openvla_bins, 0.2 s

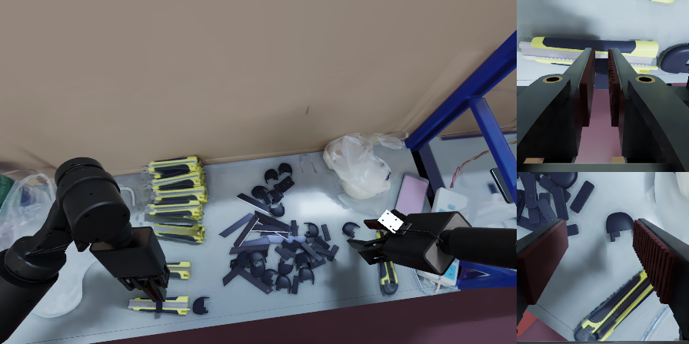R 227 136 618, -23 16 96, 71 -65 28, 51. L -219 268 618, 3 72 69, 100 -7 2, 10. Camera 723, -1 -36 -93

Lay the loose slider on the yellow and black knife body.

137 126 141 133 116 105 161 128 128 128 128 128 128 25
